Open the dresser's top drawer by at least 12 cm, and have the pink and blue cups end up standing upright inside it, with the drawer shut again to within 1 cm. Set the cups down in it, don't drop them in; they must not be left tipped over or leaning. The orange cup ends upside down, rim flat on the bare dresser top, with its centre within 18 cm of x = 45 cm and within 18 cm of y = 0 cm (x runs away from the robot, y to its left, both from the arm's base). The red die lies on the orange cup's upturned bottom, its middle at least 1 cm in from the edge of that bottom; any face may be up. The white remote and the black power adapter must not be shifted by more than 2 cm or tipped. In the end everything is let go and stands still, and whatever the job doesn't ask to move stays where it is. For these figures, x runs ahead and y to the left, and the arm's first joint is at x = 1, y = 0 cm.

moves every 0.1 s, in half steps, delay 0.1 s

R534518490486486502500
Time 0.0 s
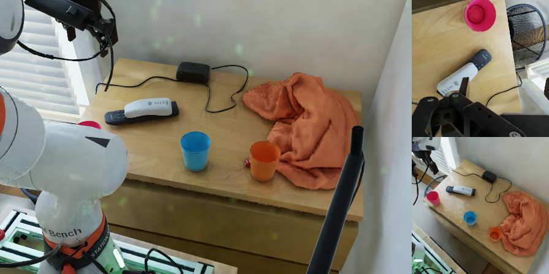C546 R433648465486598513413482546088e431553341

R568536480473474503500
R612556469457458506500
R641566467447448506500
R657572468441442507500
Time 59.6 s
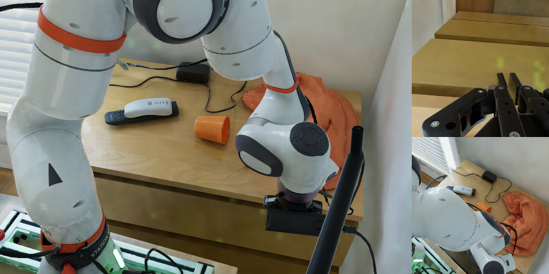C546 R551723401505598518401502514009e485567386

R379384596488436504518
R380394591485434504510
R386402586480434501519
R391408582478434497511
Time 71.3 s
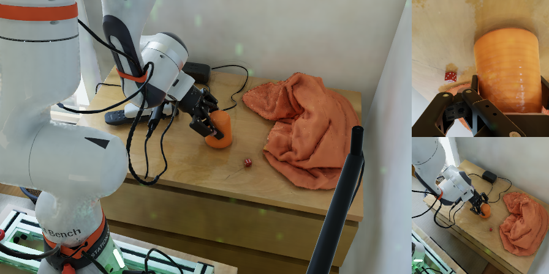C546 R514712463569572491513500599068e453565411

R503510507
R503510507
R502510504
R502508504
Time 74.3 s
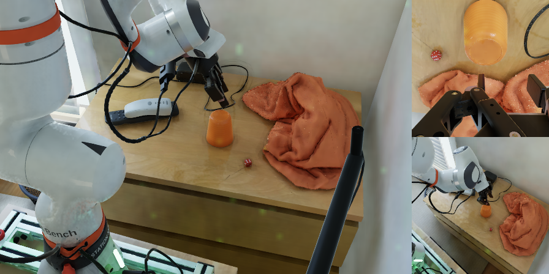C546 R516691471540591500499500600053e453555392

R537516399496466537488
R533532394496470537500
R532546393496472537500
R532556395496474537500
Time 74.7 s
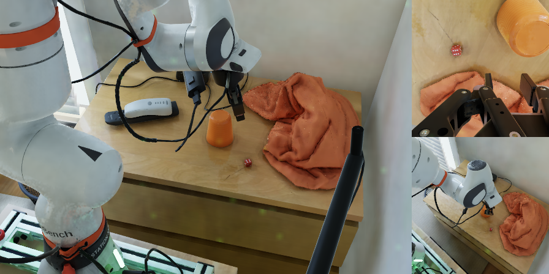C546 R524694457522597502485501599039e457555388

R531562404496476537500
R531564411495478535500
R515542444496482527500
R503518478497488518500
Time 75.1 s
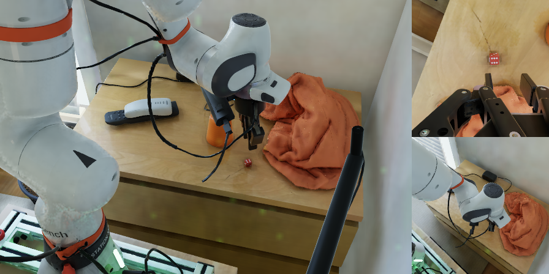C546 R531704441506600501476501597039e462557391

R492500501502492511500
R485490511503494510500
R483486510501494508500
R485484504501496508500
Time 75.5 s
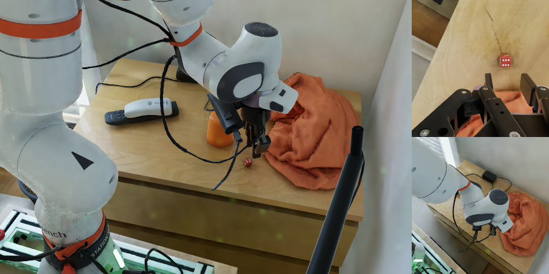C546 R532707439502600500473501596039e465559393

R490484500503496507500
R494486498
R495488497
R495492497
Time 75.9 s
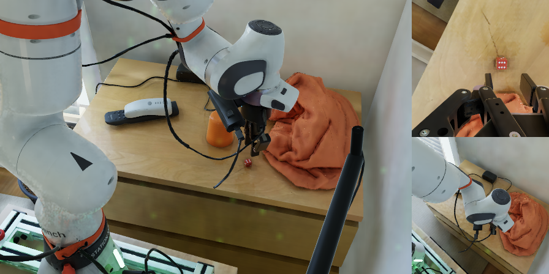C546 R531706440499600500471500596039e465558392

R494496498
R494500498
R495502497
R495502497
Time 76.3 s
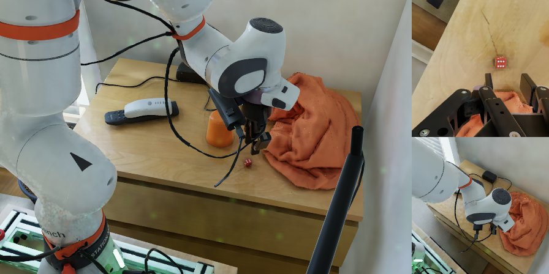C546 R531705440499600501471499596039e465558391

R497502498
hold
hold
hold
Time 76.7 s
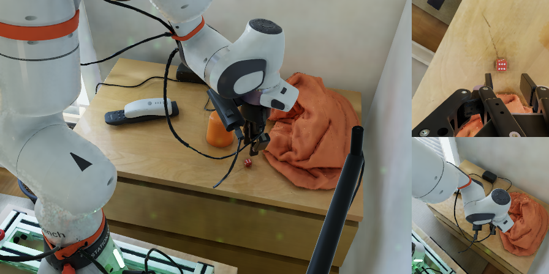C546 R530706440498600500471499596039e465558392

hold
R500524503500502497500
R497548505500504497500
R497568505
R500584507
R505582506
R508576506
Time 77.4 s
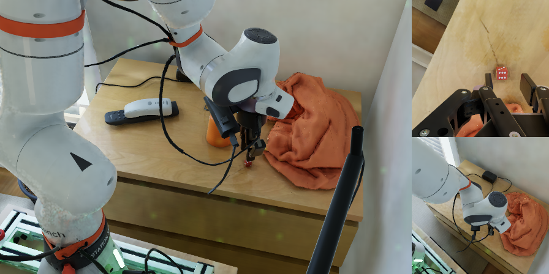C546 R528712440499600501472499596039e467560394

R513558506
R517542507
R520528509
R520520509
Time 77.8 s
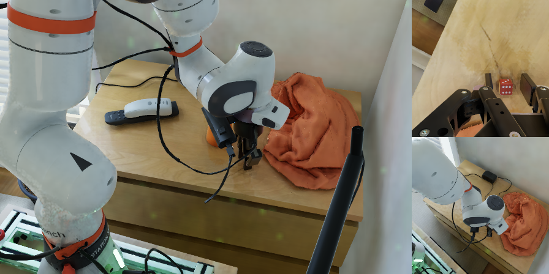C546 R527719439499600500473500596039e470563399

R518516510
R518514510
R516516509501500498461
R514518508500500500461
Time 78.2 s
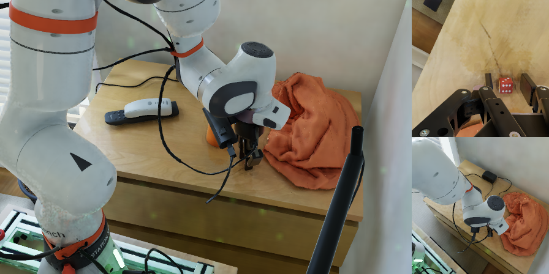C546 R528719439499600500473499596038e471564399

R509516504500500500463
R506510502500500500474
R503504502500500500484
R502504501500500500485
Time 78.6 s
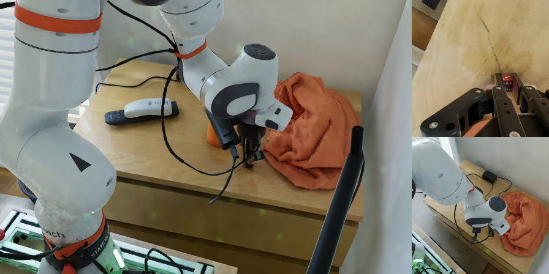C546 R530721440499600501473499596015e472565400

R500474500500500500485
R500442500
R498442499
R496448495
R490460490
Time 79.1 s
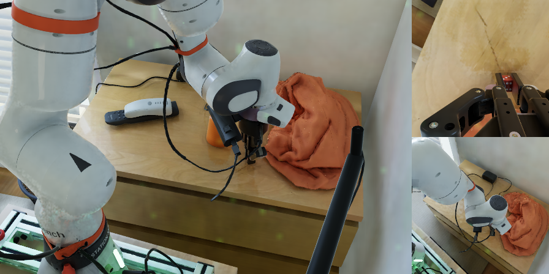C546 R531717442500600502473498596015e471564399

R486474488
R485480487
R485482487
R486482488
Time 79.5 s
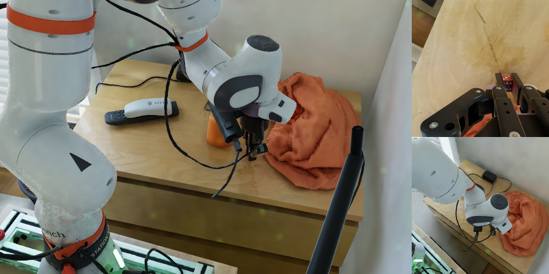C546 R531715442500600502472498596015e470563398

R490486490
R492490494
R495496497
hold
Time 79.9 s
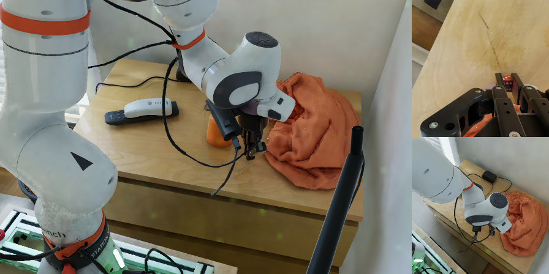C546 R530713440499600501472499596015e468561396

hold
R503504502
R503504502
R503504502
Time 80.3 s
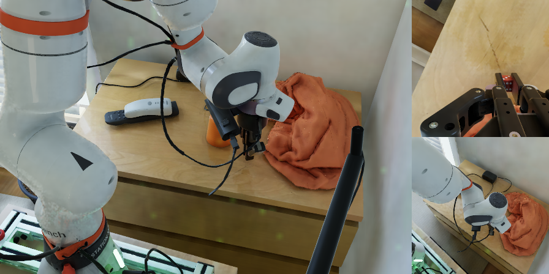C546 R529713440499600501473499596015e467561396

R503504502
R503504502
R503504502
R503504502
R491482520500496500490
R476458537500494500490
R460424560500488500490
R447396575500486500490
R438390588502480501490
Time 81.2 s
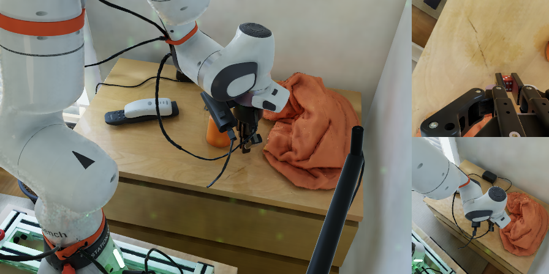C546 R526709445500600500469500595015e465559395

R433396595502476501490
R431424588502476501490
R431452581500480500490
R452476552499488502490
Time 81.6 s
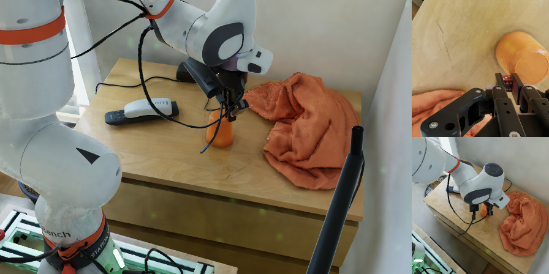C546 R516695460500600501458499591015e457555390

R474490526499494502490
R493494507
R502496501
R502496501
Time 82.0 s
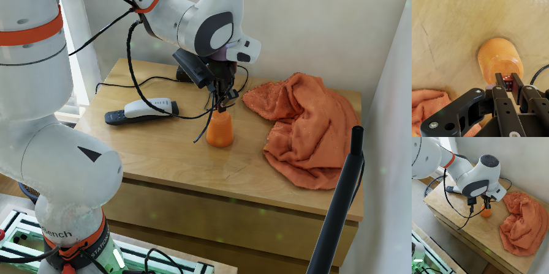C546 R511694464500600501455499589015e456555391

R502496501
R502496501
R502496501
hold
hold
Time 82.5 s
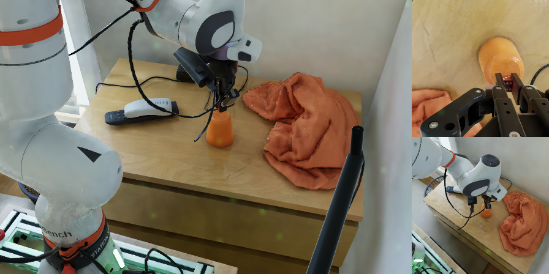C546 R512693464499600501455499589015e456555391

hold
hold
hold
hold
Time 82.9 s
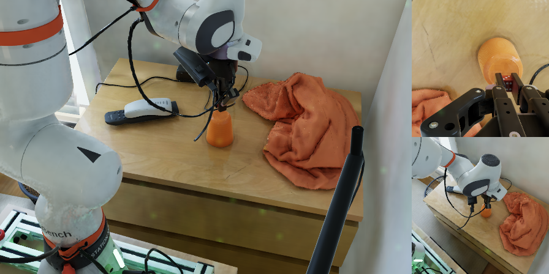C546 R512693465499600501455499589015e456555391

R499516502
R498532503
R499540504
R501542506
R504534508
R506524509
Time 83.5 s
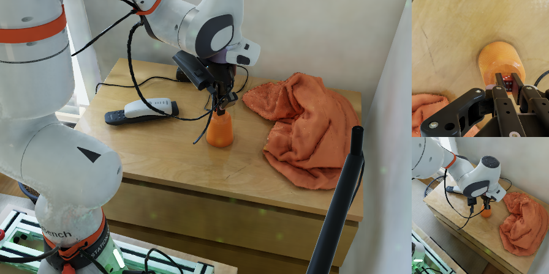C546 R511696464499600499454500589015e457556392

R506514509
R505510511
R505508511
R504508508
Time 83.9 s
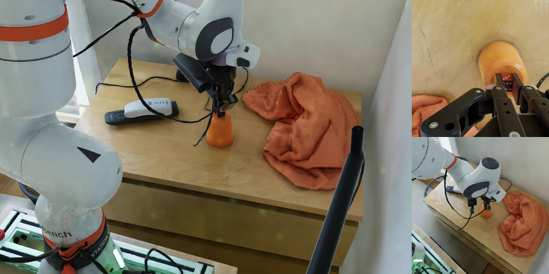C546 R511698464499600499454500589015e457557394

R501508506
R500506503
hold
hold
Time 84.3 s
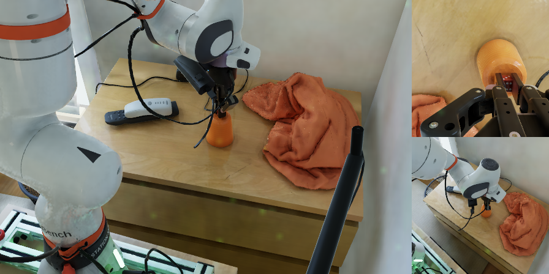C546 R511699465499600500455499589015e458557394

hold
hold
hold
hold
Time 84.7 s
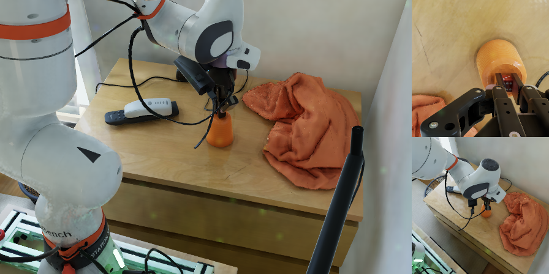C546 R511699465499600501455499589015e458557395

hold
R500496500500500500531
R500494500500500500531
R498494499500500500530
R498496499500500500521
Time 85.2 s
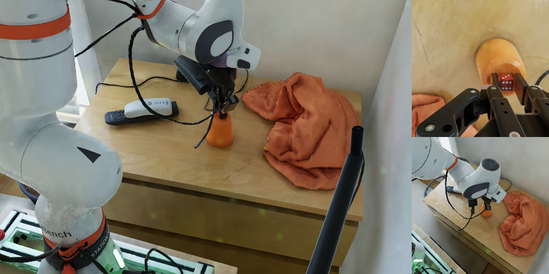C546 R512699465499600501454499589029e458557395

R497486498500500500511
R497476498
R497456498
R496438495
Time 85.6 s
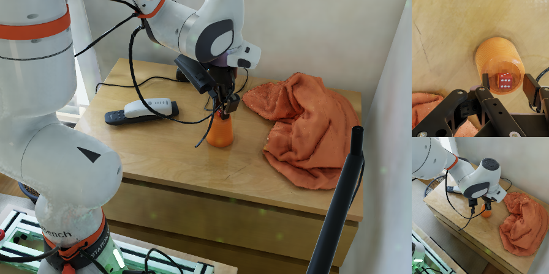C546 R512698466500600501454499589045e457557394

R494416491
R494398488
R494392484
R497390480
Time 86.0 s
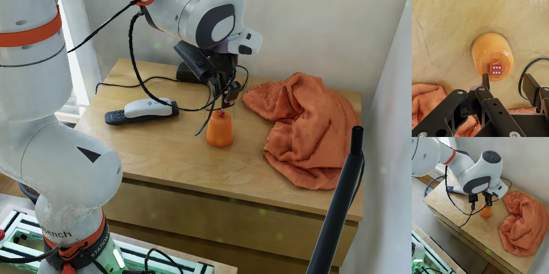C546 R512688468499600503454497589045e455554389

R498422479494500498500
R499454477494502498500
R498482479492502497500
R499496480491502499500
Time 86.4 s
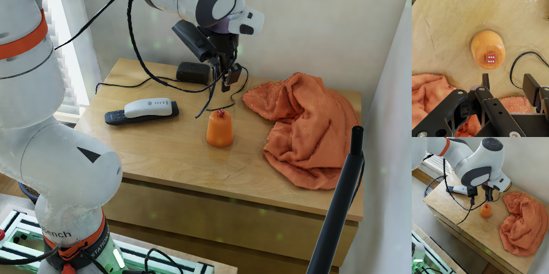C546 R511676468499600504453496588045e451552382

R499500480491504499500
R501500481493504500500
R500498486494504498500
R501496491
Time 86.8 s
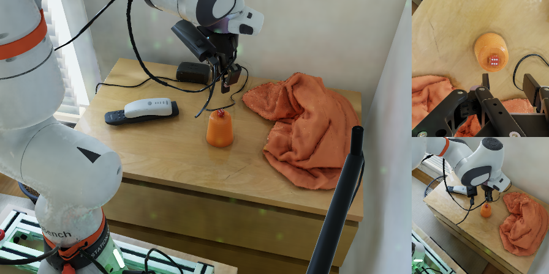C546 R511677466499600502453498588045e451552382

R501496496
R500496497
R500496500
hold
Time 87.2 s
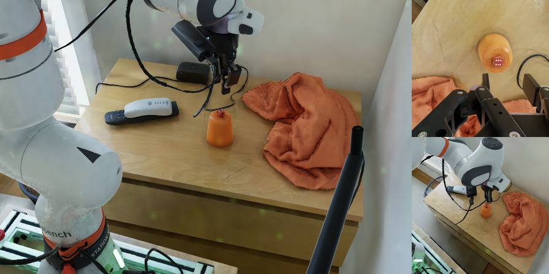C546 R511677465500600500454500589045e451552382

hold
hold
hold
hold
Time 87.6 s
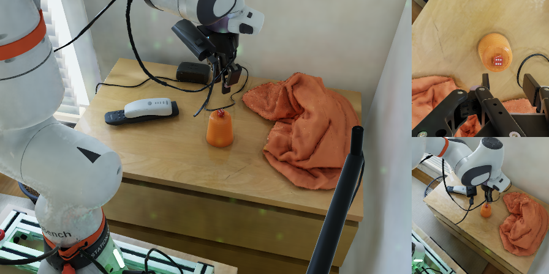C546 R512676465500600500454500589045e451552381

hold
hold
hold
hold
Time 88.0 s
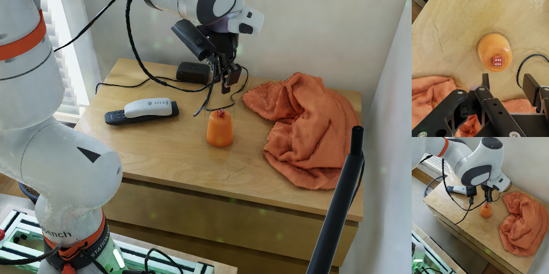C546 R511676465500600500454500589045e451552381

hold
hold
hold
hold
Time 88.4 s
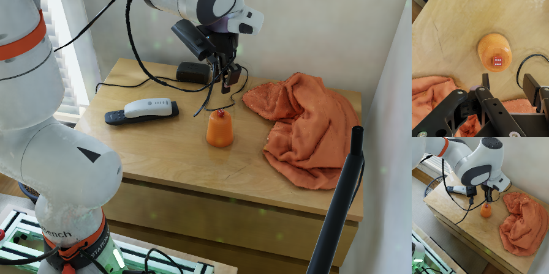C546 R511676465500600500454500589045e451552381

hold
hold
hold
hold
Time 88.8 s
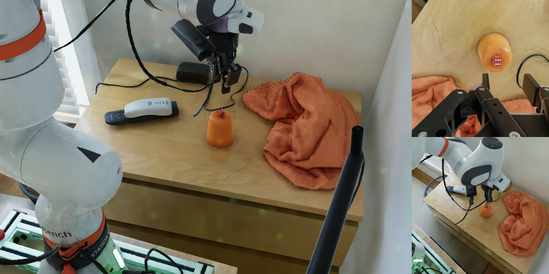C546 R511676465500600500454500589045e451552381

done
